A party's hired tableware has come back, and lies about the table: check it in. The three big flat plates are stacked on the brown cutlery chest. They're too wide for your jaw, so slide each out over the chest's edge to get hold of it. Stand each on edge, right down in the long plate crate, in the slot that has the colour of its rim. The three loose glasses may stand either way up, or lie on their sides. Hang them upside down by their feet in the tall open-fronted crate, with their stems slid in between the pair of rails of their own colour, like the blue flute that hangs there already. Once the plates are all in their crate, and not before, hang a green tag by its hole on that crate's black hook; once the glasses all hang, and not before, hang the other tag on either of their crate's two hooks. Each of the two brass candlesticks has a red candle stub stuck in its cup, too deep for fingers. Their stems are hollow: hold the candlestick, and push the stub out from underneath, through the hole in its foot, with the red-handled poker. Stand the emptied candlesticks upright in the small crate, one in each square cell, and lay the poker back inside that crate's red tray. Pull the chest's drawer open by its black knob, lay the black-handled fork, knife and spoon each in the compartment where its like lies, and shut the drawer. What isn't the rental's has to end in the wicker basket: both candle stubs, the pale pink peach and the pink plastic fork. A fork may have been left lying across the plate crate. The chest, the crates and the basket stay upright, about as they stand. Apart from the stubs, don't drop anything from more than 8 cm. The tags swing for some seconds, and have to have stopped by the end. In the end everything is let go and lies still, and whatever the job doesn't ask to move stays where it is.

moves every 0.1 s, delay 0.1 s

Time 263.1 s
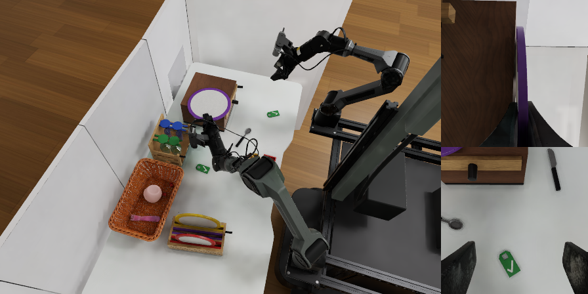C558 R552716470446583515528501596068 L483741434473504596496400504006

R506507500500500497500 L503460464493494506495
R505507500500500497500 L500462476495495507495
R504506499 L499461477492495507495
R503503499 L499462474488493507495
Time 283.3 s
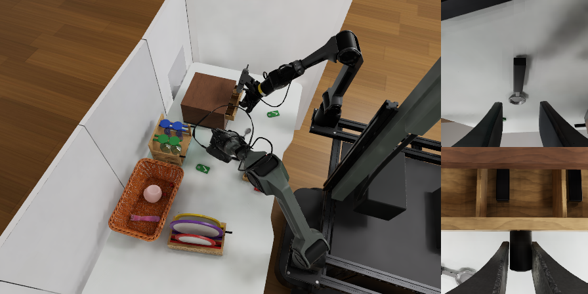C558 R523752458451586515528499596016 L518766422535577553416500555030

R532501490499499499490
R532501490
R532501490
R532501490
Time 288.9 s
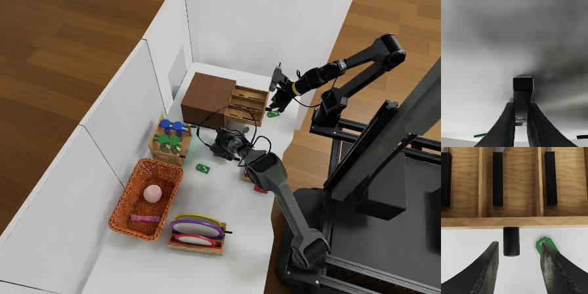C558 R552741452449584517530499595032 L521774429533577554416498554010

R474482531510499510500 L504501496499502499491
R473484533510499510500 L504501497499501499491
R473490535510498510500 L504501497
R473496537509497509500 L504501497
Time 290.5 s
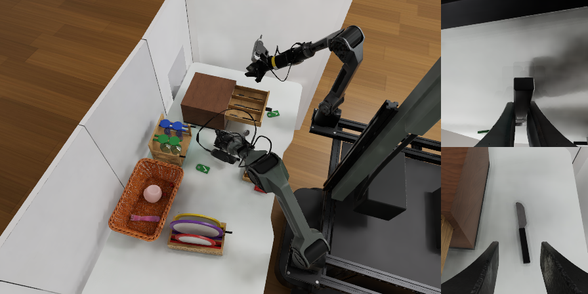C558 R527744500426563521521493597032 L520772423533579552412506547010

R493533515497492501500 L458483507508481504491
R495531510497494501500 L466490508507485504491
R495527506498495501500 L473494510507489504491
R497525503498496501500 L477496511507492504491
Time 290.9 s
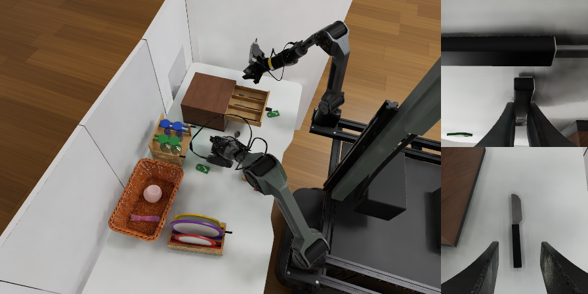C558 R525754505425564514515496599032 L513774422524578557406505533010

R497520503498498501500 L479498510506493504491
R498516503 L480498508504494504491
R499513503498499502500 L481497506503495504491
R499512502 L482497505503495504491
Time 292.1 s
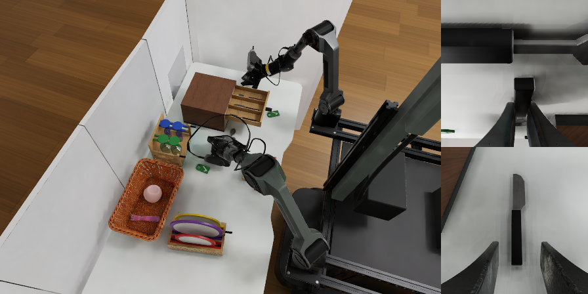C558 R524766506425565510511498599032 L509774425519576563404501528010

hold
hold
hold
hold
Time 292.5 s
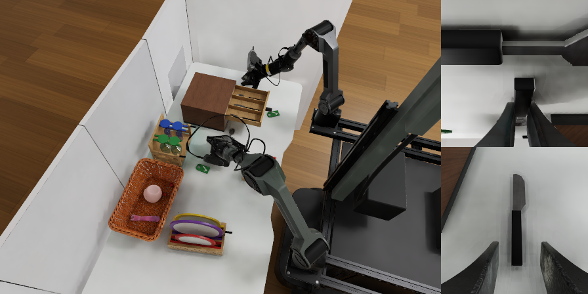C558 R524766506424564509511499599032 L508774425518576563404500527010

hold
hold
hold
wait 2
R493505500 L501499500500500500521
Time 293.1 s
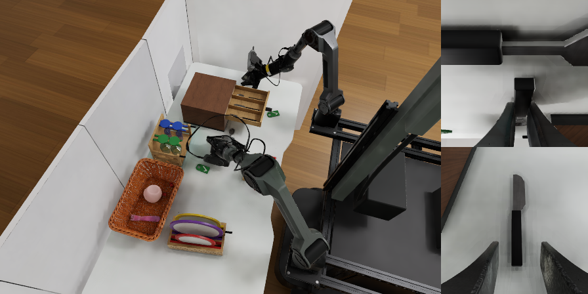C558 R524766506424564509511499599032 L508774425518576563404500527010

R486511500 L501499500500500500521
R481514500 L501499500500500500516
R478515500
R478514501
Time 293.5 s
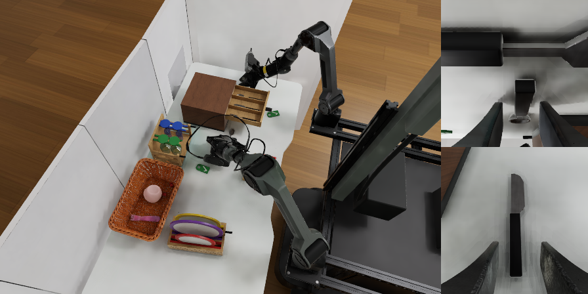C558 R521770507424564509512500599032 L508774425518576563404500527030

R479515501
R486510500 L499492496
R493505500 L498486493
R497502499 L498482491
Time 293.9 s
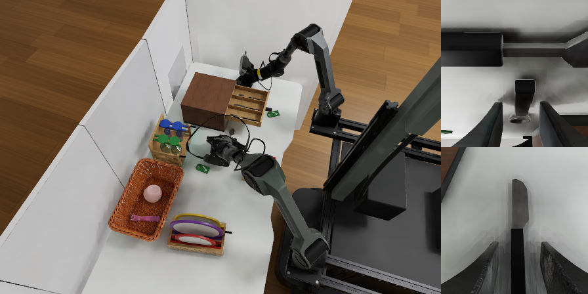C558 R515774507423564509512500599032 L508774424518576563404500527030

L498482494
L500482495
L501484495
L503485495
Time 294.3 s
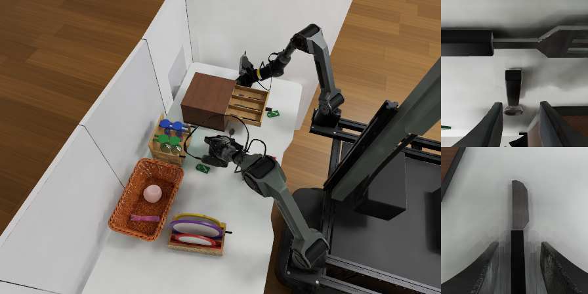C558 R515774507423564509512499599032 L505771422516576563404499526030

L502485496
L502485496
L502485496
L502486496
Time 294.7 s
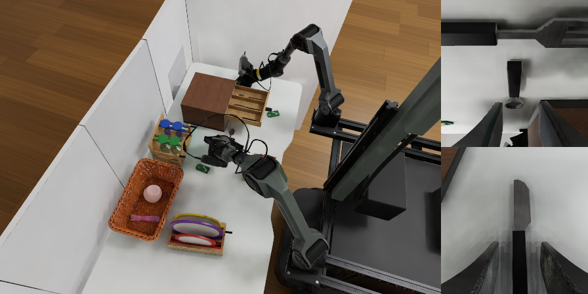C558 R515774507424564509511499599032 L505768421517576563404499527030

L502489497
L503491498
L503492499
L503493500
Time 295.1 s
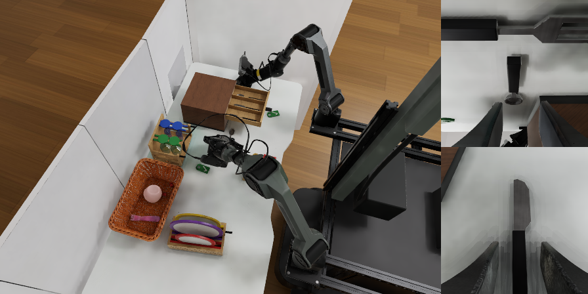C558 R515774507424564509512499599032 L505767420517576563404499527030

L503493500
L503492500
L503493500
L502496500
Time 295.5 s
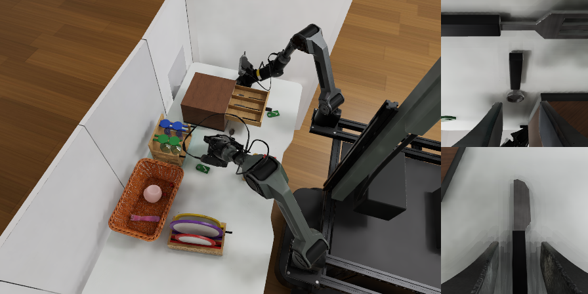C558 R515774507424564509511499599032 L505766420517576563404499527030

hold
hold
hold
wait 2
R500500500499499500469 L498494487498501504500
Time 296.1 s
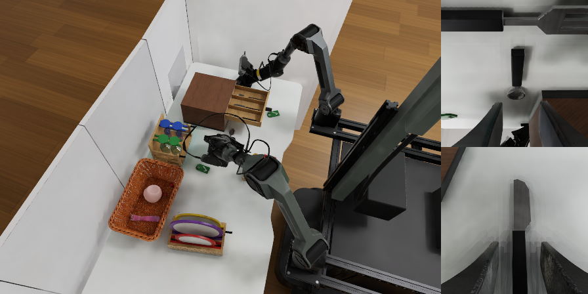C558 R515774507424564509511499599032 L506765420517576563404500527030

R500500500499499500469 L496487473497503508500
R500500500499500500483 L493482464496504511500
R501501499500499500490 L491486473498503510500
R501500499500499500491 L490487472498503511500
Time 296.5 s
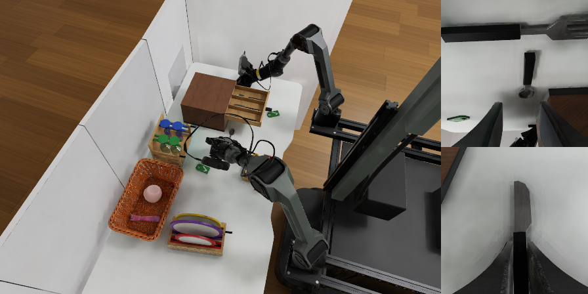C558 R514774507424564509512500599011 L507761412516579560405496530030

R501500499500499500491 L490487467498503512500
L492485461497504513500
L492488472498503511500
L491488471498503512500
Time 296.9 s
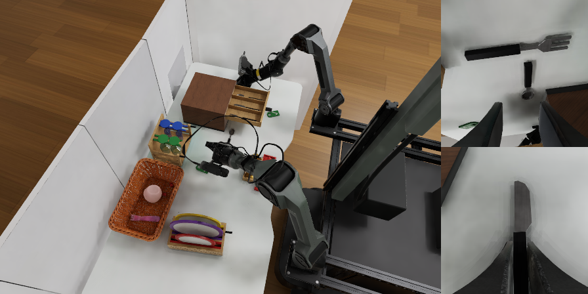C558 R514774507424564509511499599011 L506756401510581557407488534030

L490487467497504513500
L491484462497505514500
L491488471498503511500
L491487470498503511500
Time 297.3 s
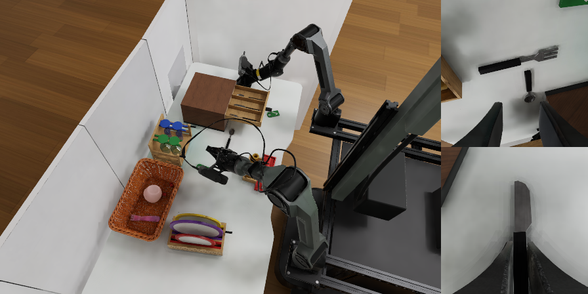C558 R514774507424564508510499599011 L505751391504584555410479538030

L491486467497503512500
L492484462496505514500
L492488471497504511500
R501490501501500500491 L492488470497504512500
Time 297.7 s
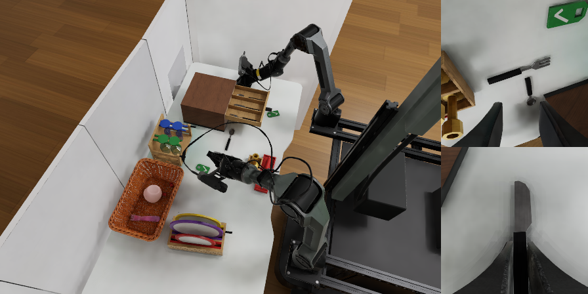C558 R514774507424564508510499599011 L504746380497585552414471542030

R501480501502500499491 L492486467497503512500
R501471501503500499491 L493484462497504514500
R500474502503500499491 L492487471497503511500
R502472503506500499491 L492487471497504512500
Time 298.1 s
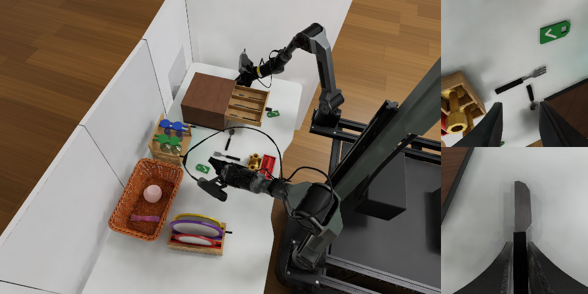C558 R515769507424564509511498599011 L503741369489586550419463546030

R504469503509501498491 L493486467496504512500
R506464505511501498491 L495483461496505514500
R504472504509501499491 L495487470496504511500
R505470500509503500491 L496488470496504511500
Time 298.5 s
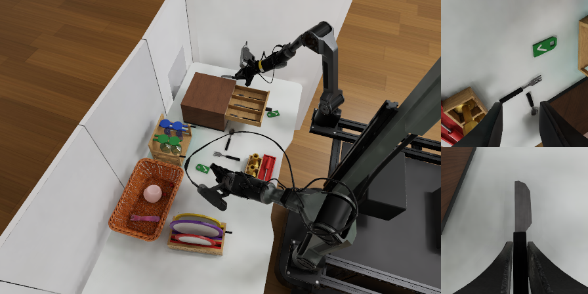C558 R516760510425564515512491599011 L502736359481585548426455549030

R506466497509505500491 L496486467495504511500
R508459496509508500491 L496483461495504513500
R505466498507507501491 L496487470495504511500
R505472492504507501491 L497487470495504511500
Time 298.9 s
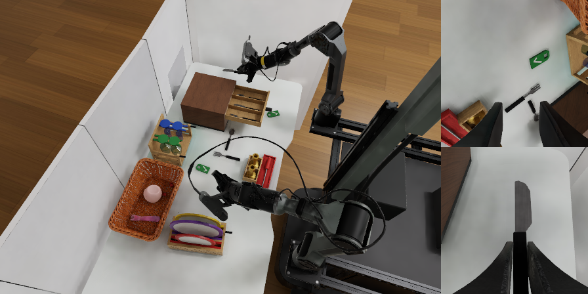C558 R518750509426563524516482597011 L501730348472584546433449553030

R506476485503507501491 L498486467494504512500
R507475479502508501491 L498482461493504513500
R505480484502506501491 L498486470494503511500
R505483483501505500491 L499486470494503511500
